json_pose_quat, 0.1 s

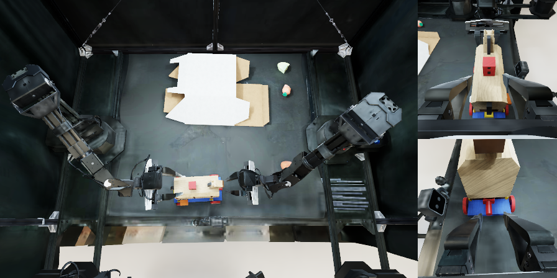R -193 -41 60, -3 86 -51, 100 4 0, 32. L -203 125 173, 5 -86 -50, -100 -5 -1, 47. Camera -315 26 1022, 30 0 -95, 0 -100 0
{"right": {"position": [-0.193, -0.041, 0.060], "rotation": [0.358, -0.602, -0.625, -0.344], "gripper": 0.032}, "left": {"position": [-0.203, 0.125, 0.173], "rotation": [0.341, 0.628, -0.598, 0.363], "gripper": 0.047}}

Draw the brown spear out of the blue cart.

{"right": {"position": [-0.195, -0.041, 0.061], "rotation": [0.360, -0.598, -0.627, -0.346], "gripper": 0.031}, "left": {"position": [-0.204, 0.123, 0.177], "rotation": [0.348, 0.626, -0.596, 0.363]}}
